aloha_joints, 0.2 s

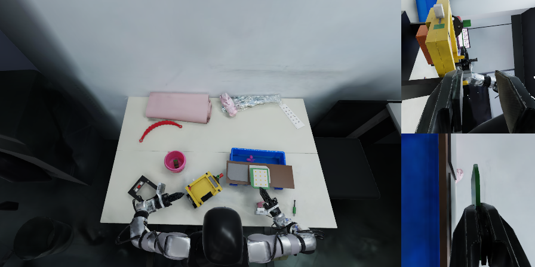R joints -31 -82 85 5 -21 -4 -71, 254 -226 125, 88 48 2, -3 1 100, 4. L joints -17 60 -28 29 -91 48 -80, 217 162 128, 39 -92 9, -14 4 99, 33. Camera 15 51 1146, 47 3 -88, 4 -100 -1
[-0.293, 1.053, -0.494, 0.510, -1.588, 0.836, -1.389, 0.41, -0.533, -1.439, 1.486, 0.083, -0.367, -0.074, -1.231, 0.05]

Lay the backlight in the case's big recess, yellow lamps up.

[-0.327, 1.096, -0.481, 0.424, -1.559, 0.811, -1.396, 0.40, -0.532, -1.390, 1.480, -0.055, -0.467, 0.121, -1.236, 0.00]
